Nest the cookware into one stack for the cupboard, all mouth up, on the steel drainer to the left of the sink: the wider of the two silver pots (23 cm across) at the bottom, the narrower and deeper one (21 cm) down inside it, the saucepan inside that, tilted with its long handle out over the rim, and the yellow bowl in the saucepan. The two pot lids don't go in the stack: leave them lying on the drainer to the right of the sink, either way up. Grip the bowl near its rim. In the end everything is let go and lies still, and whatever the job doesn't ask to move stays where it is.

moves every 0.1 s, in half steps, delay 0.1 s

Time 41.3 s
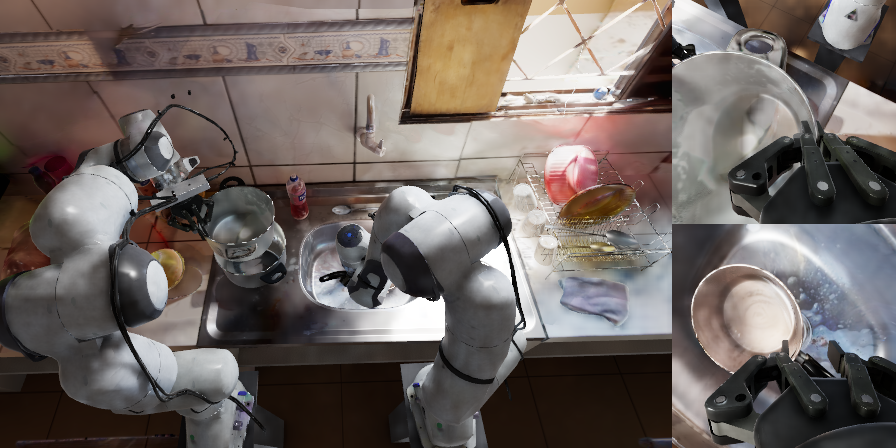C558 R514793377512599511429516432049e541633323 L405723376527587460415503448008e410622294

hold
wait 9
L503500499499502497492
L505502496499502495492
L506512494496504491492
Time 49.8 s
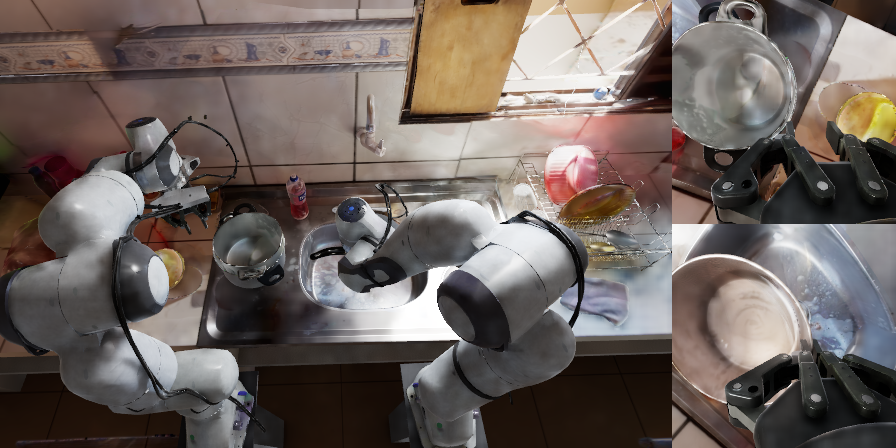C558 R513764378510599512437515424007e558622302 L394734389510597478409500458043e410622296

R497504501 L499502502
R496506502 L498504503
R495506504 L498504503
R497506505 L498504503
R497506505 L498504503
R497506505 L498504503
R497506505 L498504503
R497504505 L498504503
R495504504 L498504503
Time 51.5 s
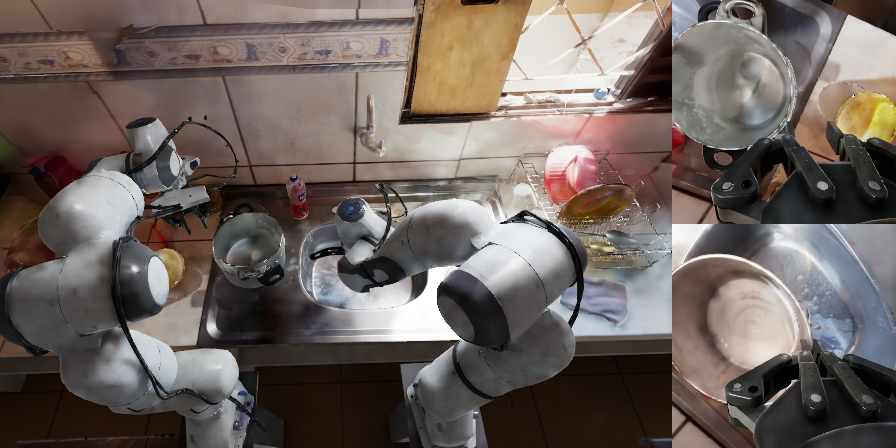C558 R513765378510599511437515424007e558622302 L394734389510597478409500458043e410622296

hold
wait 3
R501486498502498501493 L490504494501500498500
R501474498502494501493 L476512489504500498500
R501438498501488503493 L441532478510502494500
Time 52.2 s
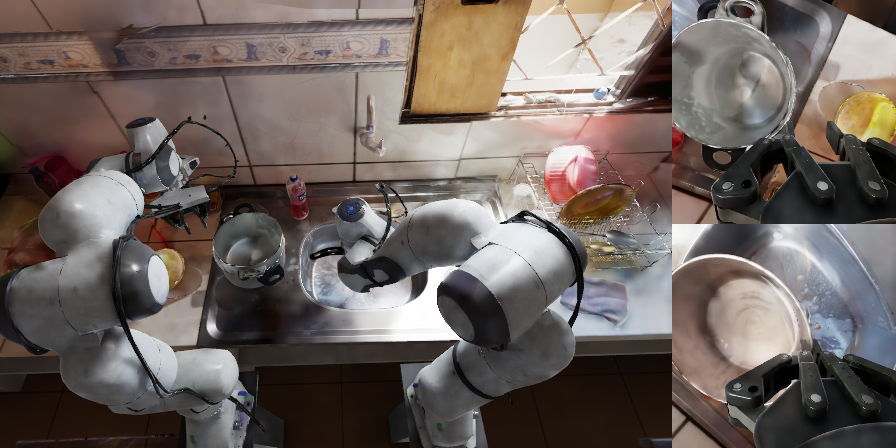C558 R512765378510599512437515423007e559622301 L392735389510597478410500457043e410622296

R501402498501482503493 L410550467517504491500
R500358496500474504493 L379572454521506487500
R499326490500468504493 L364582443526506483500
R477316484500462507493 L363588442528506479500
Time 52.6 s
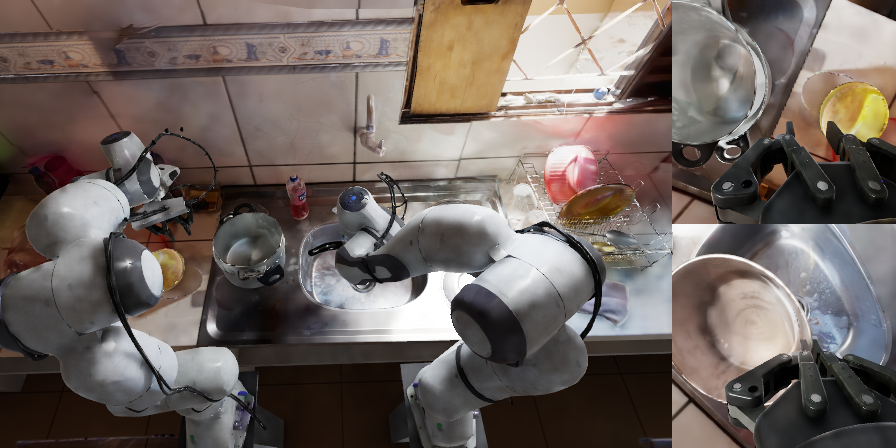C558 R512751380507599512446513417007e564621293 L374743385514598486409507460043e406622297

R455320479500458509493 L363588445530506480500
R414354474497456510493 L363588449530506480500
R381388474495456509493 L363588454529506482500
R354434477494458506493 L370584461526506483500
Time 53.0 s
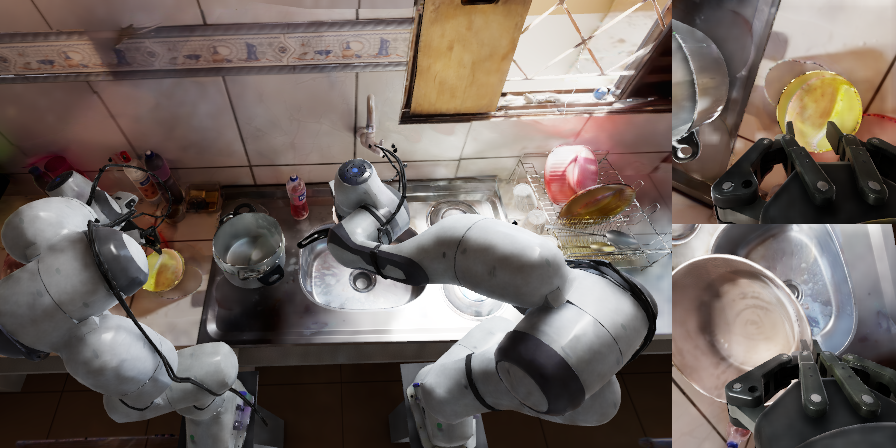C558 R501726377498599513464511407007e572621283 L351755375524597499409522464043e400624301

R338468481494460503493 L378578467522506485500
R329492485495462501493 L406560483518506489500
R324504489493464500493 L431544495514504492500
R321506495493464500493 L466524508510502494500
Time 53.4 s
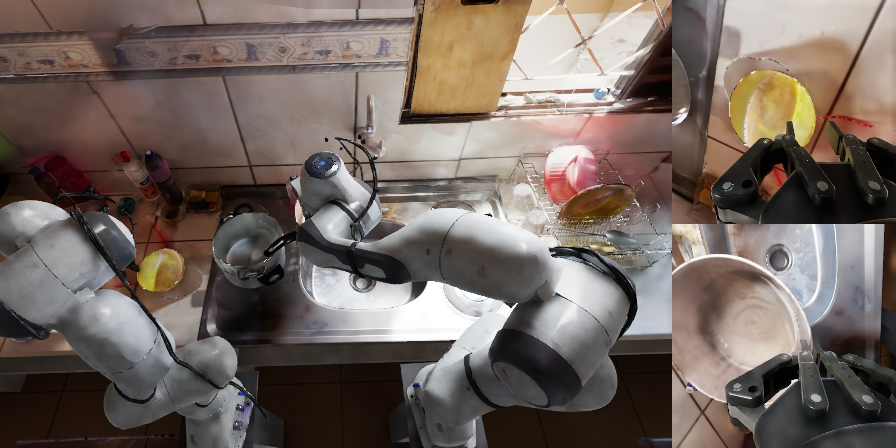C558 R478721372493599510483509402007e566621288 L334766368529595507410530469043e392628308

R319504498493466500493 L490508513507502495500
R319502498493466500493 L504496514506502497500
R320500496493466500493 L510492510506500497500
R336500496493468500493 L513492510507500495500
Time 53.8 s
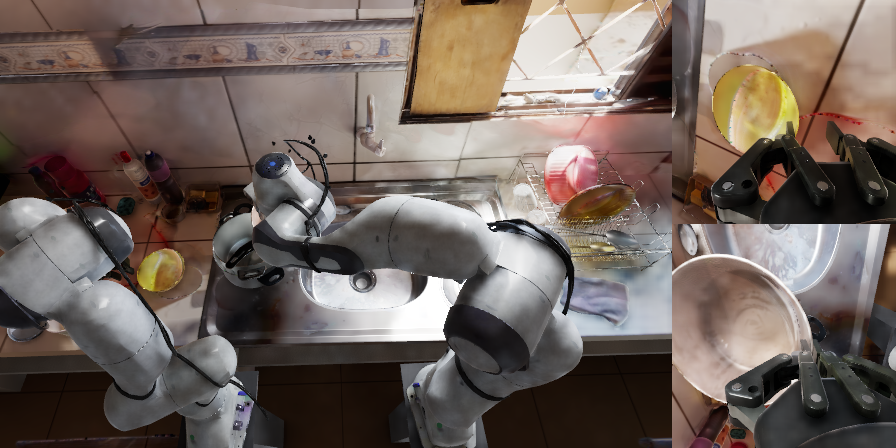C558 R451722370489599506500506400007e552623299 L331768369529595507410530470043e389630312

R352500496493470500493 L514492508506500494500
R391500502496478500493 L513494505505500496500
R422498504496484500493 L508494502
R456496505497490498493 L506494501
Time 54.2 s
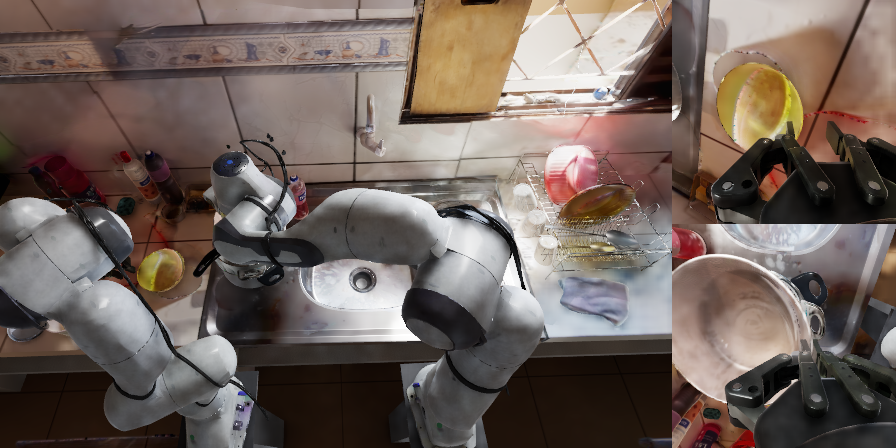C558 R433723369487599503512504401007e541626306 L332768370531595509410532471043e389630312

R479494504497494498493 L504494500
R492492502 L504494500
R496494500 L503496499
R497494501 L503496499
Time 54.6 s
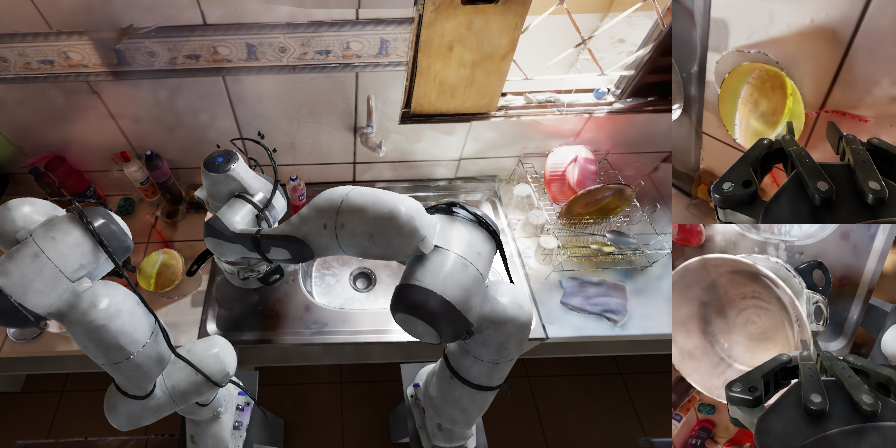C558 R430722369487599502514504401007e538628308 L332767370531594510410533471043e389630311

R497496501 L504498498
R497496501
L502500497
L502502497
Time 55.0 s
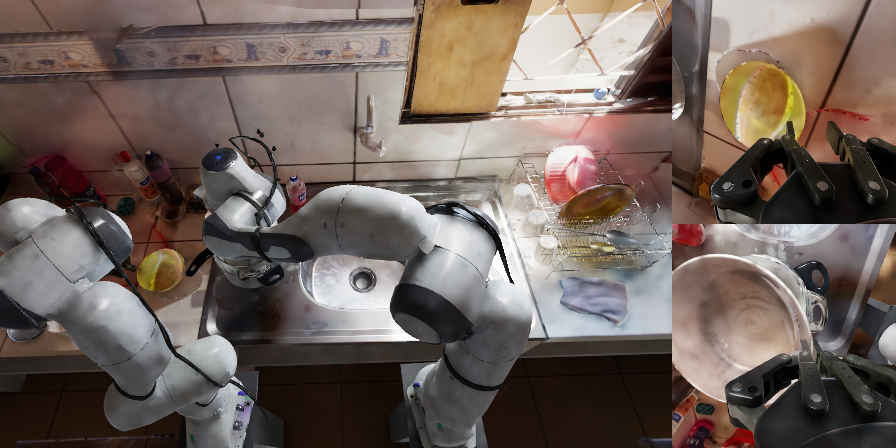C558 R430722369488599501515503401007e538628308 L332767370531594510410533471043e390630311

hold
hold
hold
hold
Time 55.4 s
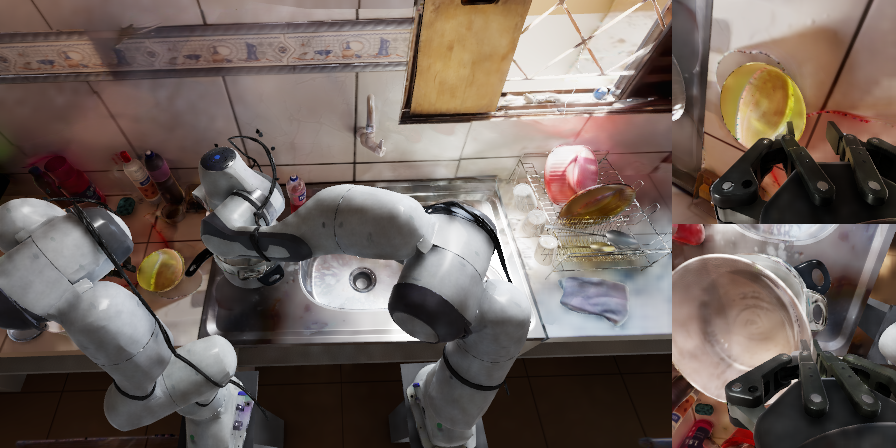C558 R430722369488599501515503401007e537628308 L333767370532594510410533471043e390630311

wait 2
R498508499502502501493
R495518497502502504493
R495534497 L502510501
R497550498 L505520503
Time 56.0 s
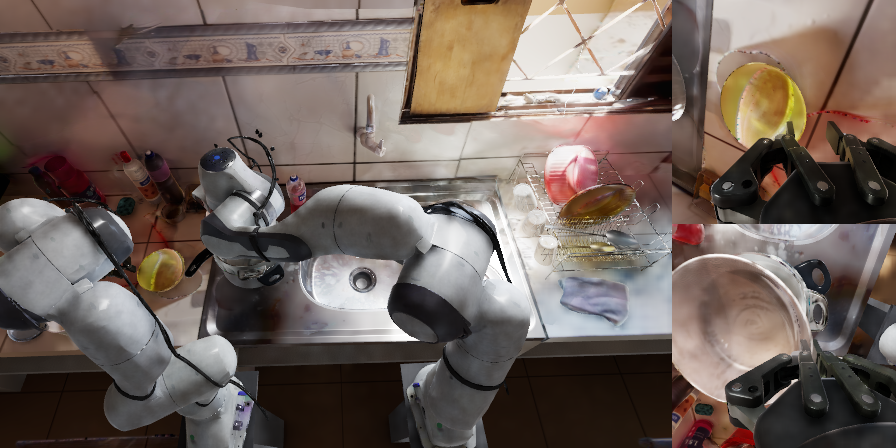C558 R429723369488599501515503401007e537629309 L333767370532594510410533471043e390630311

R501562498 L513542505
R504568498 L516560509
R505570496 L516572512
R505570496 L514578512
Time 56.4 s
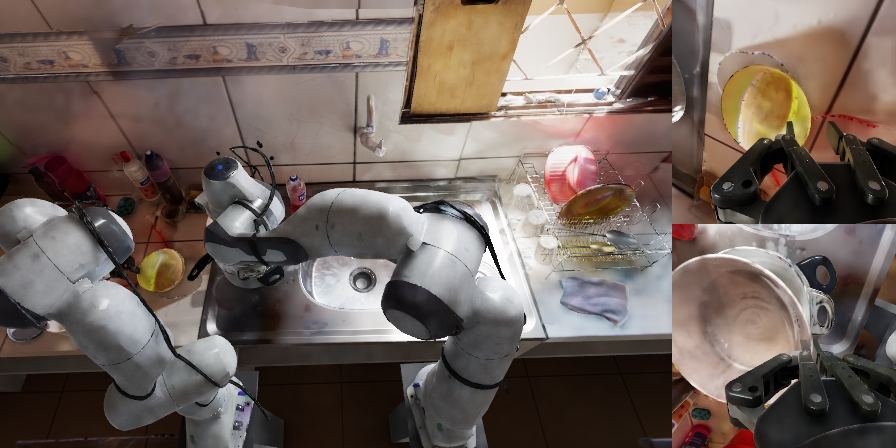C558 R429732369487599501515503401007e534630310 L336771370532594511411534470043e389631313

R505568496501502503493 L509572512
R506566497498502503493 L505564512
R506554497489502507493 L500546509
R506542497481502510493 L495532509
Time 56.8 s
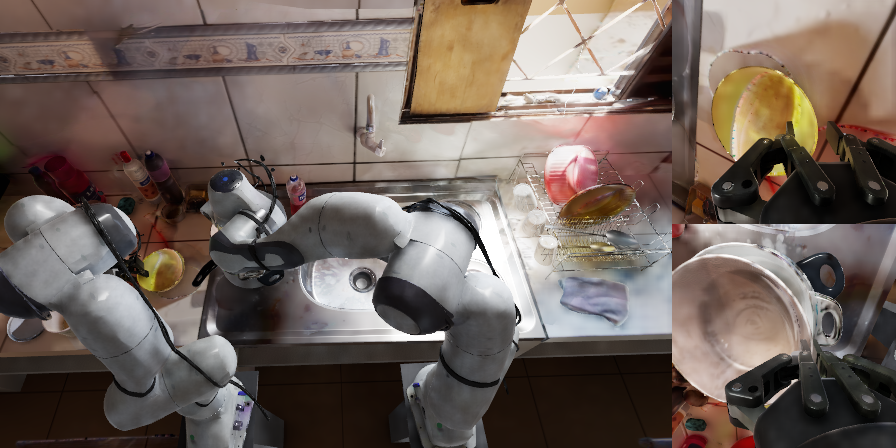C558 R428741369487599499514500401007e532632313 L338779370532594510411534470043e388633316

R510532503473500515493 L493522508499502502460
R510528506468500516493 L492518509499502502460
R509524505465500517493 L492516509499502502460
R505522503466500515493 L492516509499500502476
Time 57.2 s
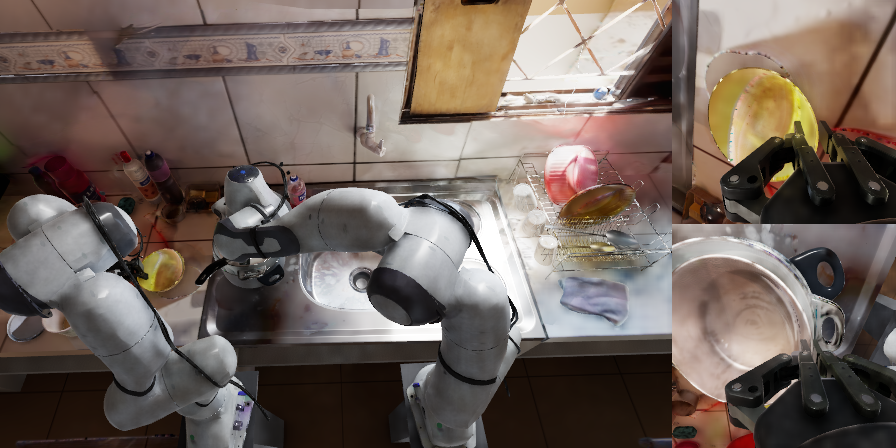C558 R430746369479596483515486402007e531634317 L338779370532594510411533470008e388634317

R499518502474500513493 L492516509499500502492
R495512497481500510493 L493514508499500502495
R494510494488500505493 L494514506499500502495
R495504493492500502493 L494514503500500500495
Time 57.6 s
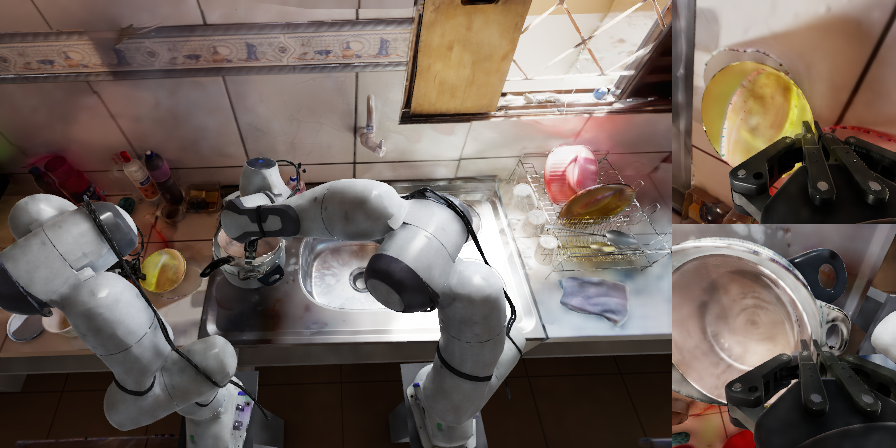C558 R430749370475593473516476404007e531636321 L338780371531594510410533471006e388634318

R497500498495500501524 L495514501
R496500502496500502524 L496514500
R498500503496500502524 L497500498
R503506499496500502513 L497488498
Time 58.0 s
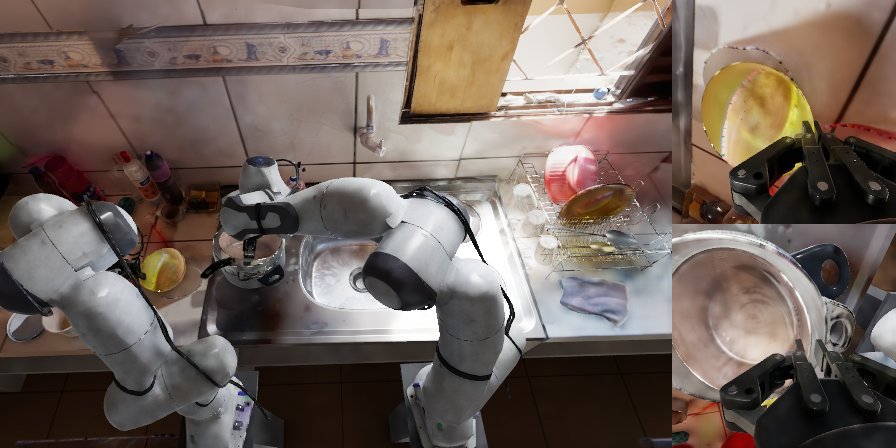C558 R428747371474593473516476404030e530637322 L338780372531594511410533471006e388634318

R507512492 L497452498497498501495
R509516492 L497418498495498501495
R512504495 L499368495490496506495
R516492500 L506324490485494505495
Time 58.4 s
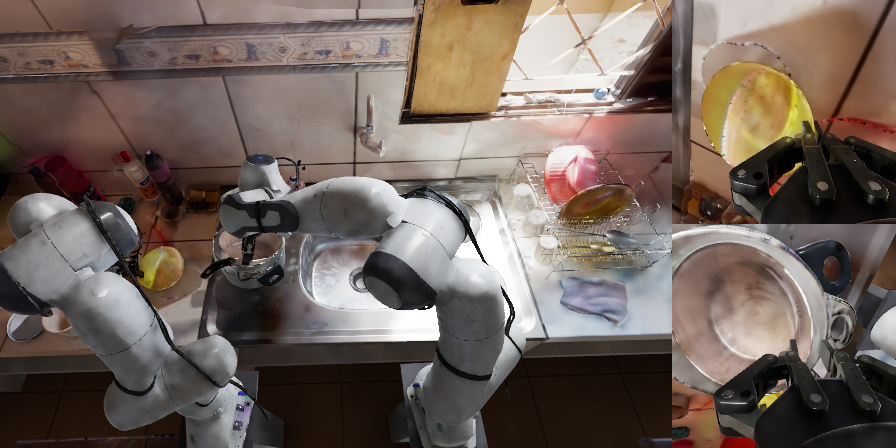C558 R428747371473592472517476404031e531636322 L335776373529595509410531470006e389632315

R525460509 L513292485485490505495
R531430518 L519280479484490507495
R531396515 L533284475483488509495
R527378509 L543294474481488510495
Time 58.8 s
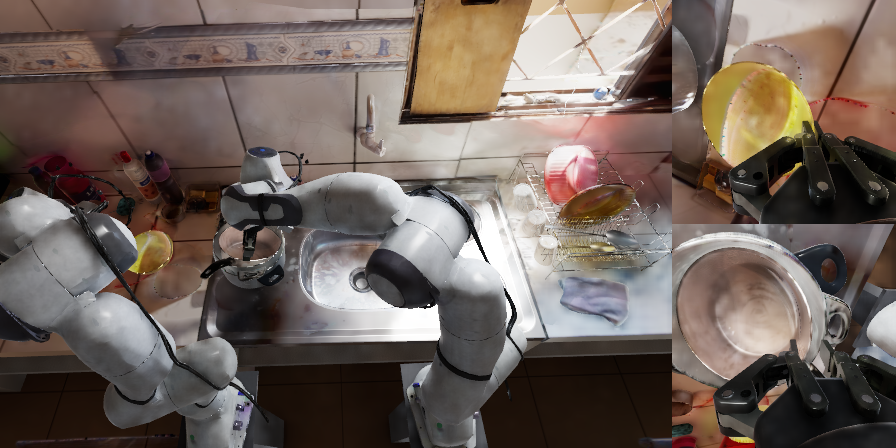C558 R430739374472592471517474405031e533635321 L335748375525597503410524465006e396626303

R527388501501510494500 L578322480478488510495
R525410496500520491500 L606348484475488511495
R551440499502542485509 L638392492472490512495
R576462504502558480509 L658428494474490513495
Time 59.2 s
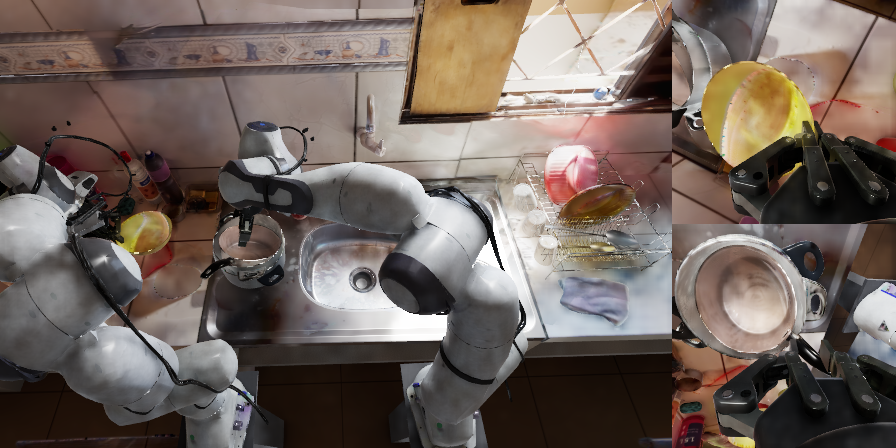C558 R431722375470591472510474404032e538631317 L349725378521598495411518459006e404622291

R614482510500574475516 L666458491474490513495
R644494511502582471508 L666478487476490514495
R666504512502586471515 L663484480476492514495
R677510509502586471508 L659484480478492515495
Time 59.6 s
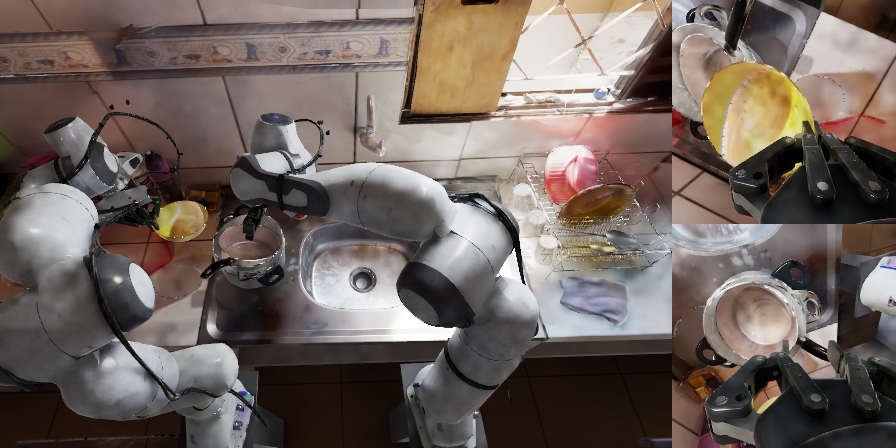C558 R443717378470593480472471408049e546626310 L377722384519597485412510455006e409621288

R681514506499586474515 L656486481478492515495
R681518506499588474508 L654488484478490515495
R678518507496588475515 L634506482479490513495
R676518506495588476508 L615522485480490511495
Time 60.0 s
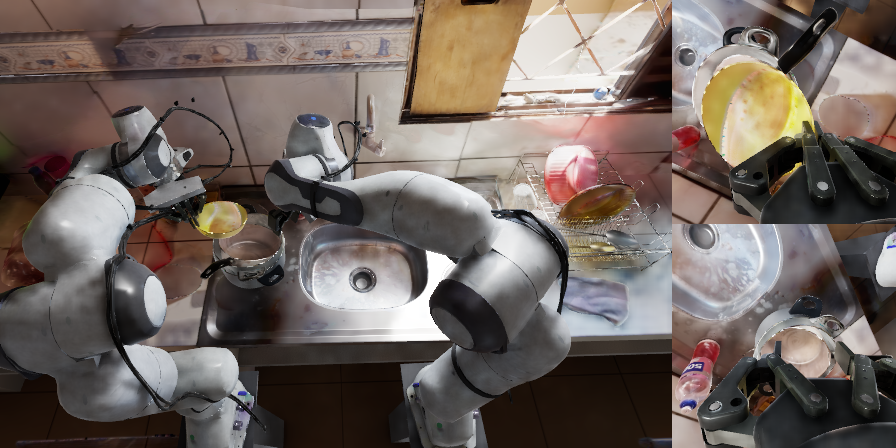C558 R466717381474596487433473431064e556622300 L403723385513596476412501453006e412621289

R661516504496580479513 L569532484482492508495
R648516504495572481506 L532534484484492507495
R616516499497554485507 L503518486490492506495
R590516496498540487500 L492502491495492504495
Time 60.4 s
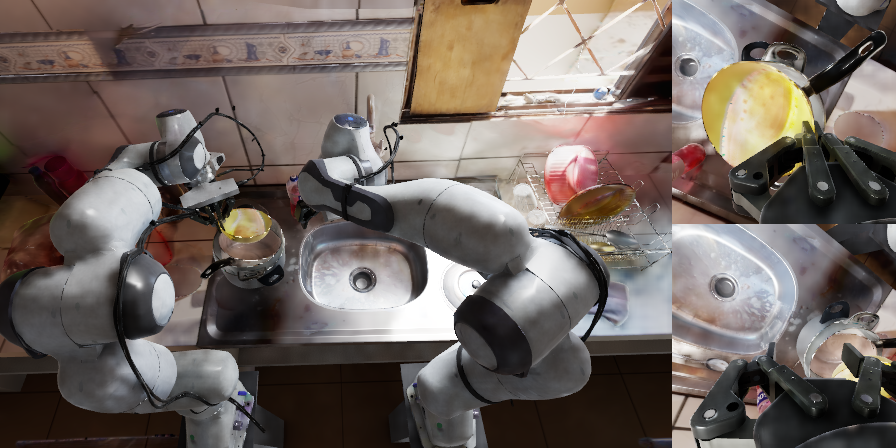C558 R485718384476597491412474461078e562621293 L414730385512594469412495452006e413621293

R562516492500524488500 L489488491498492503495
R544514488501516489500 L489480491500492504495
R535514488504510489500 L489478491500494504495
R532512488504508489500 L487480490500494504495
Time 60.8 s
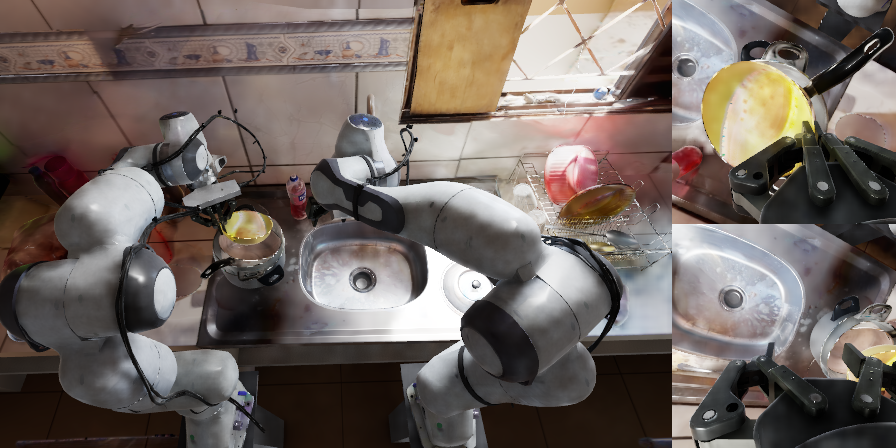C558 R489718384476597491409474468079e564620291 L414730385512594469413495451006e413622295

R531512490504506489500 L488482489500494504495
R529510489503506490500 L490484485
R525508489504504493500 L493486484
R516504493503504495500 L494490487
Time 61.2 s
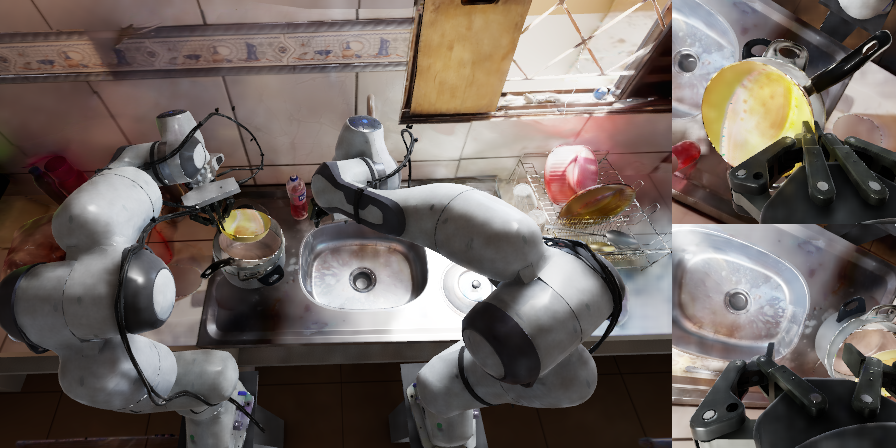C558 R492719383479597492407478470079e565620289 L413729385512594469415494448006e413621294

R508502498 L496496491
L495502493
R498502503 L497506494
R497502505 L498508496
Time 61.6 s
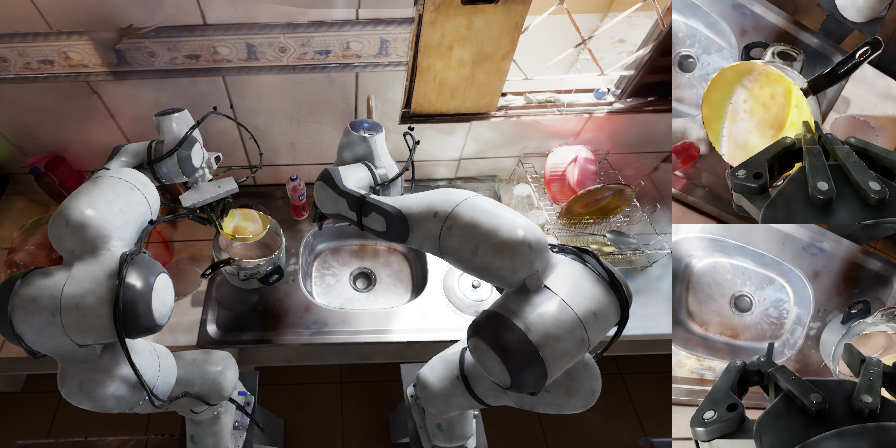C558 R493719382480598493407479471079e566620288 L413727384511594469414493449006e413621293

R497502505 L500506500
R498502503 L501502503
R498502503 L502500504
R498502503 L502500504
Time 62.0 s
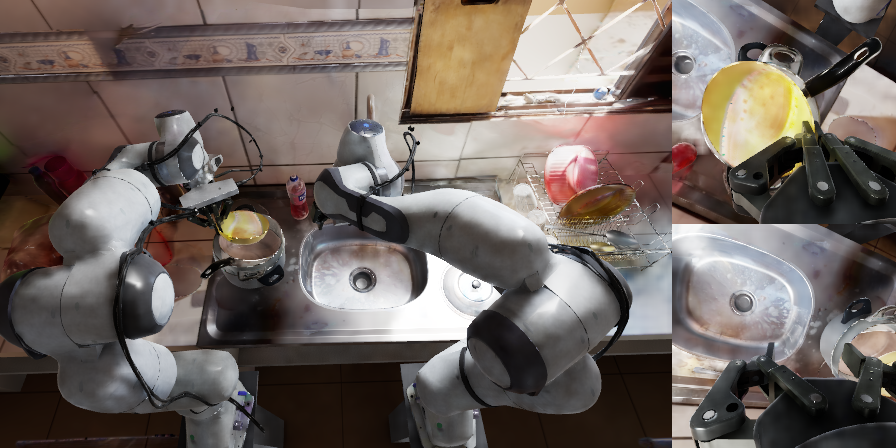C558 R493719382480598494407479471079e565620288 L413728383511594469414493449006e413621293

R498502503 L500500504
R498502503 L500500504
R498502503 L500500504
R498502503
R498502503
R498500503
R498500503
R496498502
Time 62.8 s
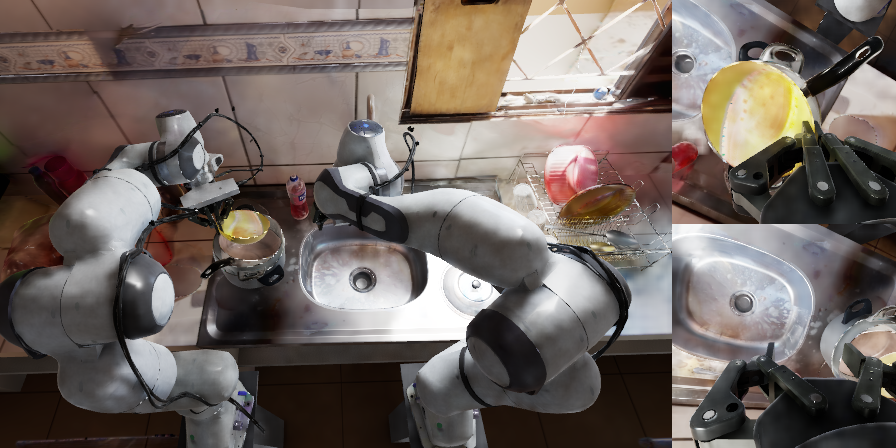C558 R493720382481598493406479471079e565620288 L413728384511595469414493449006e413621293

R496498502
R496496502
R497498501 L502502501503500502495
R497498501 L502506504506500501495
L505518503508500502495
L504532500508500502495
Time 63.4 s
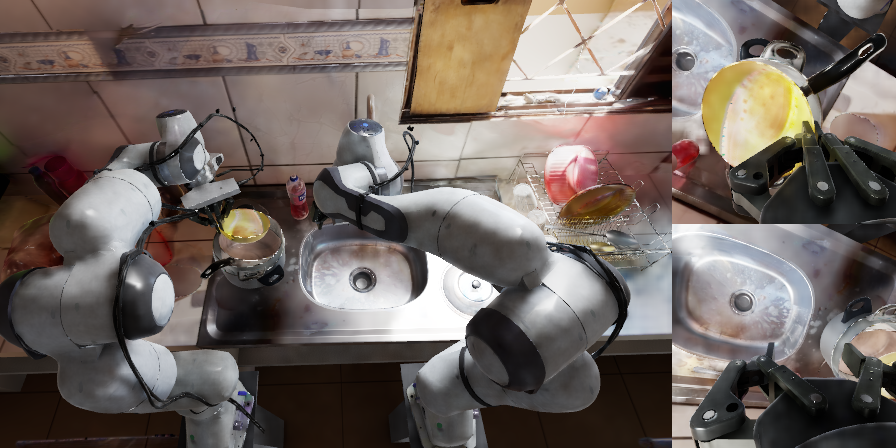C558 R493719383480598494407479471079e565620288 L413729385510595472414494449006e413621292

L503544495
L501550494
L501556494
L500560496
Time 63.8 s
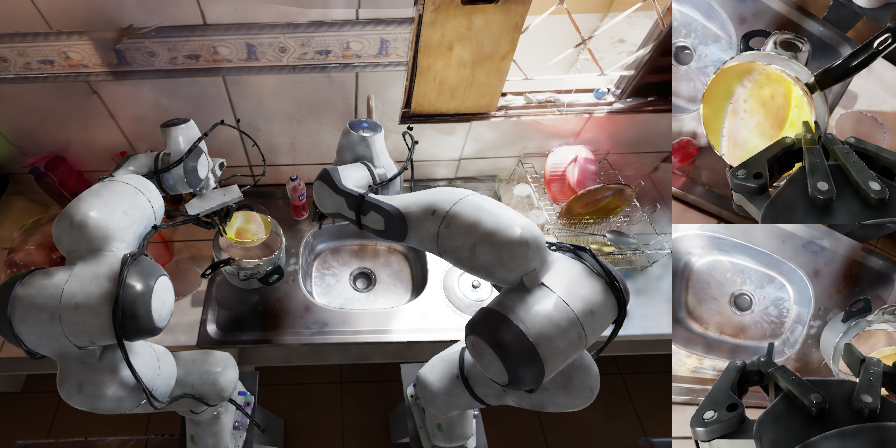C558 R493719383480598494407479471079e565620288 L413735384510596474415495448006e414621293

L500568500
L501576503
L501578503
L501580505
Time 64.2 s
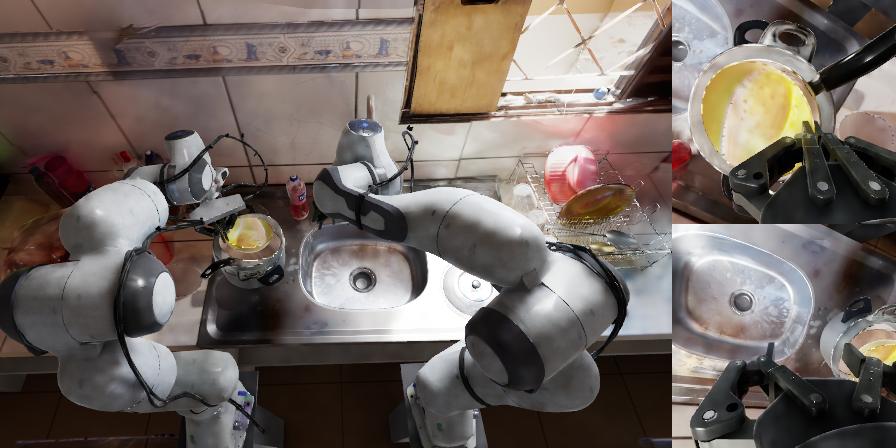C558 R493719383480598494407479471079e565620288 L413743384509596475415495448006e413622295

L501572505
L501564505
L501554503
L501548503
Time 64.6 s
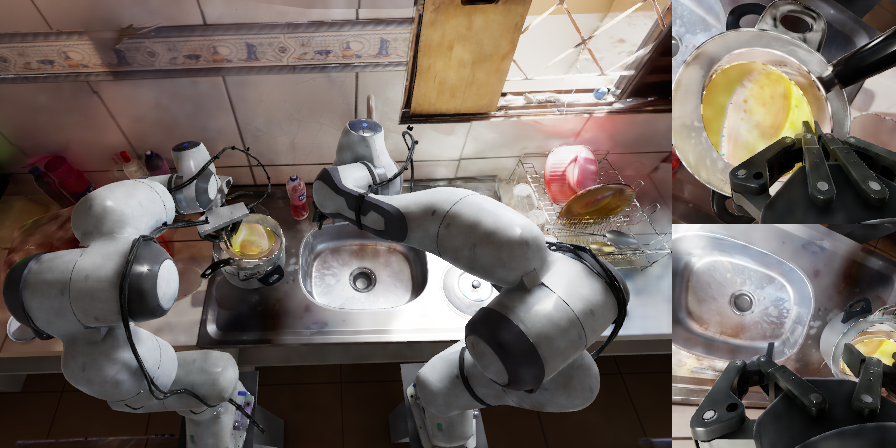C558 R493719383480598493407479471079e565620288 L413752384509596475415494448006e413623300

L501534503
L501524503
L506518506498502499514
L509514508498502499514
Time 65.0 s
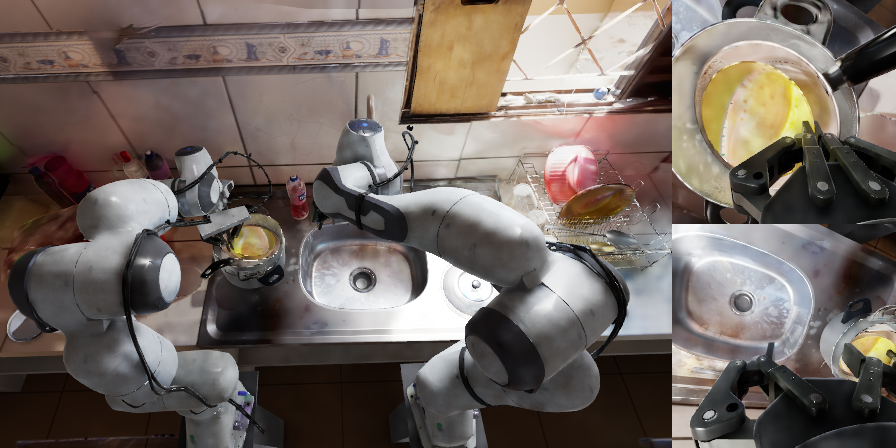C558 R493719383480598493407479471079e565620288 L413755384509596475415494448006e413623302

L509514508497502498514
L506514506
L502500508
L502488513
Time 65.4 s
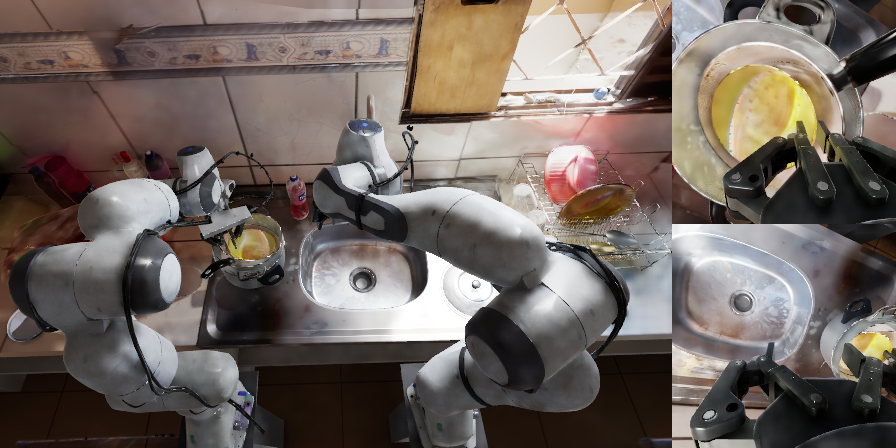C558 R493719383480598493407479471079e565620288 L414755384509596475415494448019e413623302

L498454520
L494420527
L495386520
L493362512
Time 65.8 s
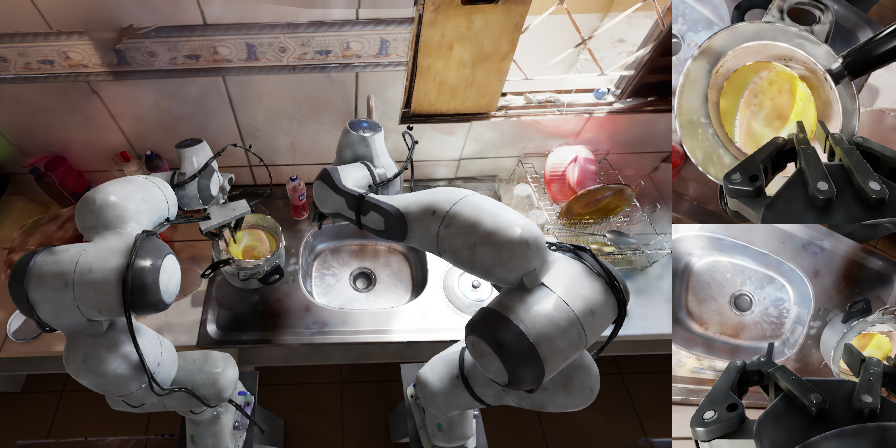C558 R493719383480598493407479471079e565620288 L414747388509596475414495449019e413623300

L475364504498500499526
L459374500497500501526
L426400501496500500540
L403422504496500500538
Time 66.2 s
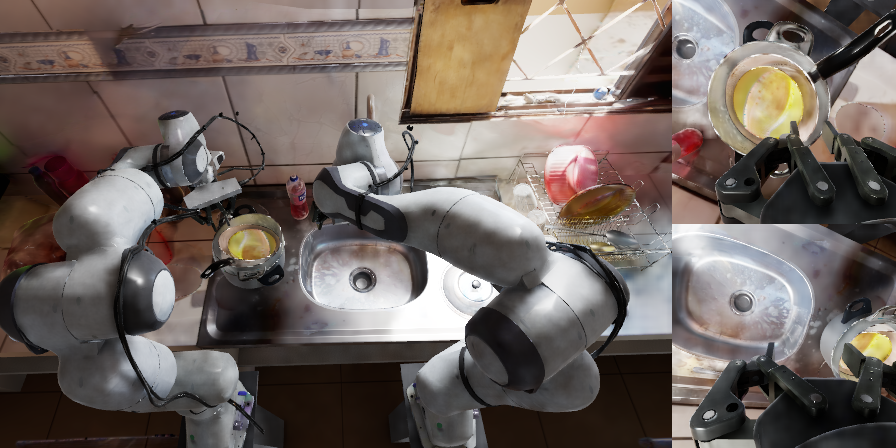C558 R493719383480598493407479471079e565620288 L410727389508597476415494448046e413621294

L409450506495502497533
L427470507493502496520
L459488504493504496507
L482498503493504496500
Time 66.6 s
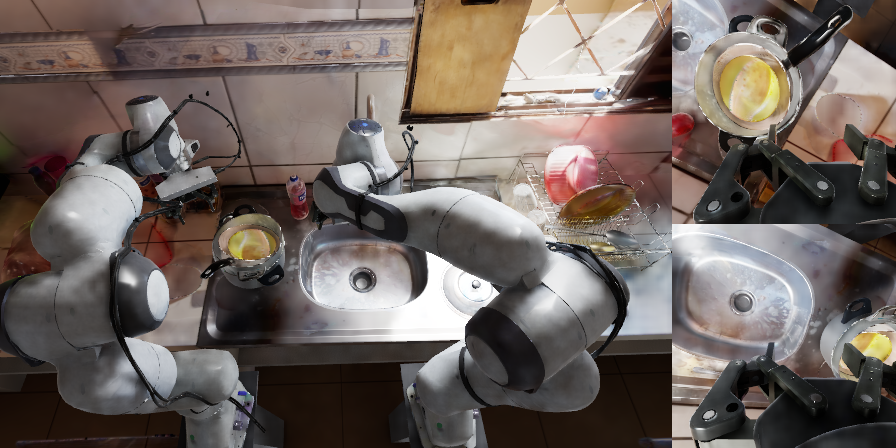C558 R493719383480598493407479471079e565620288 L398719390509597477416495446080e412621292

L493504505492506498500
L494504503492506498500
L494504503492506498500
L495504504492506498500
L494504506495504497500
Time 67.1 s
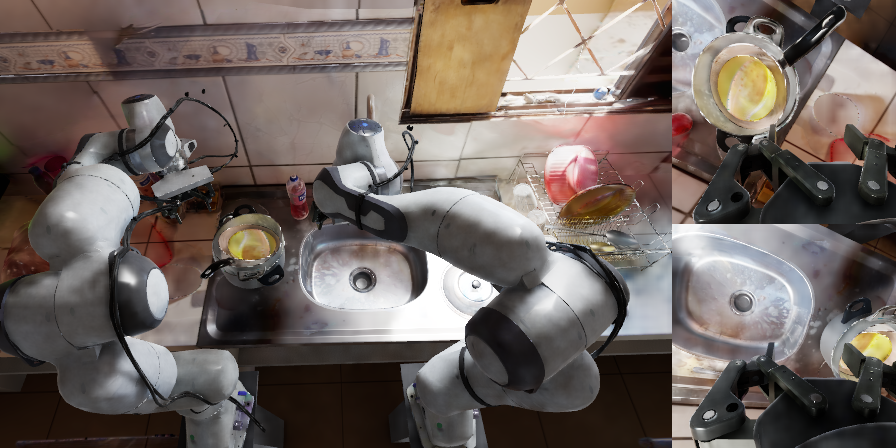C558 R493719383480598493407479471079e565620288 L397719389509596475415494448080e411621293

L496504507
L497502505
hold
hold
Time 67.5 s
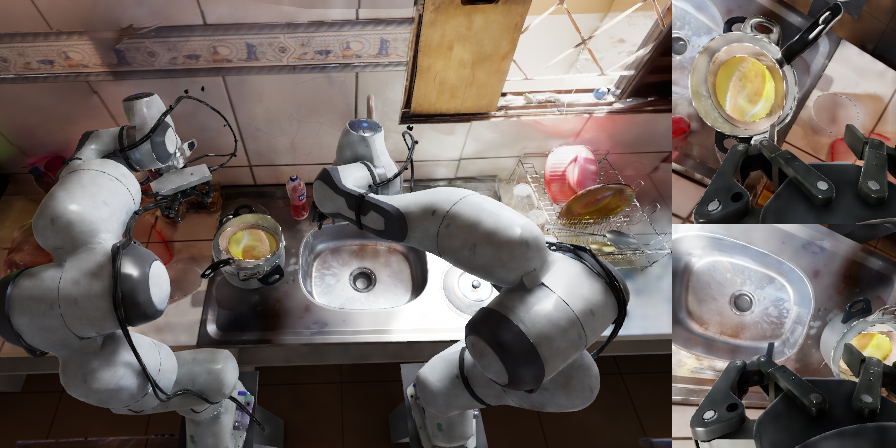C558 R493719383480598493407479471079e565620288 L396720391509596473414494449080e411622295

L504496498
L505498496
L503498495
L503498495
L503498495
L503498495
L503498495
L503498495
L503498495
L503500495
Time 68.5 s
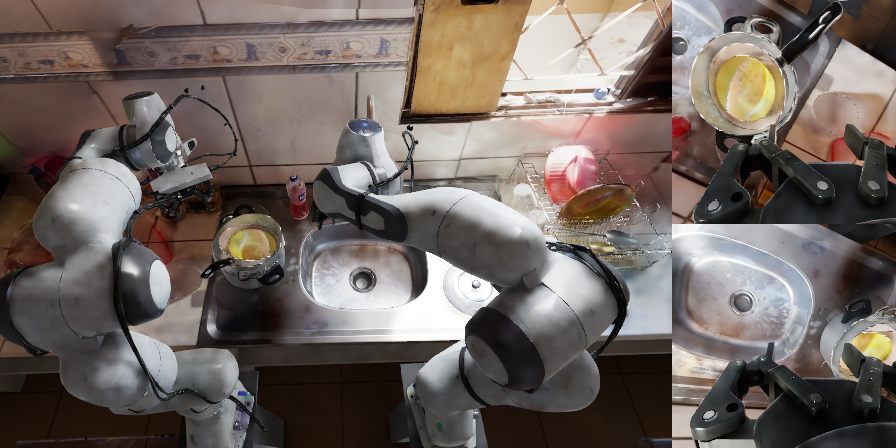C558 R493719383480598493407479471079e565620288 L397720391509596473414494449080e411622295

L503502495
L502502497
hold
hold
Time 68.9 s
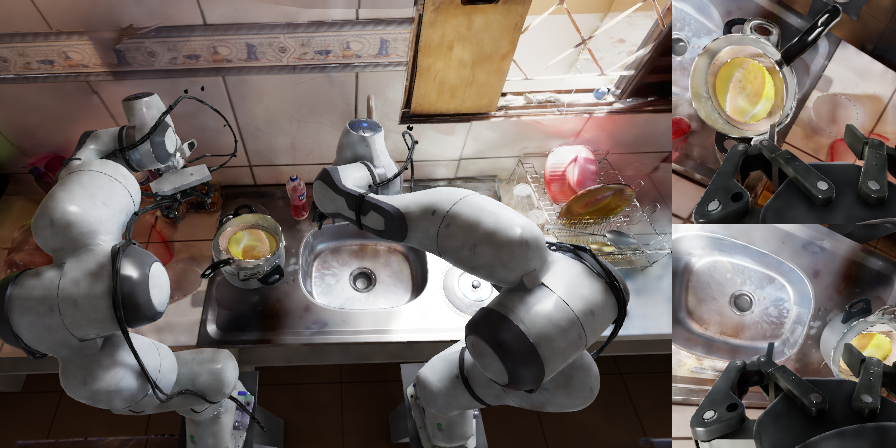C558 R493719383480598493407479471079e565620288 L397720390509596473414494449080e411622294

L500502504
L500502504
L500502504
L500502504
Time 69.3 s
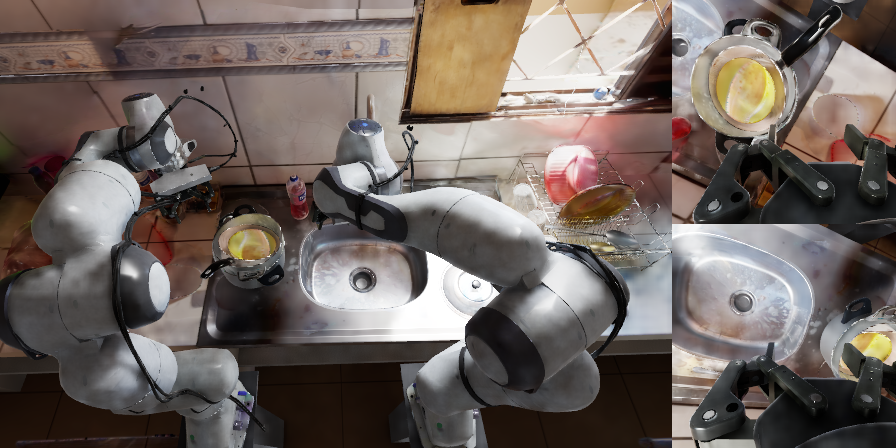C558 R493719383480598493407479471079e565620288 L397720390510596473414494449080e411622294

L500502504
L500502504
L500502504
L500502504
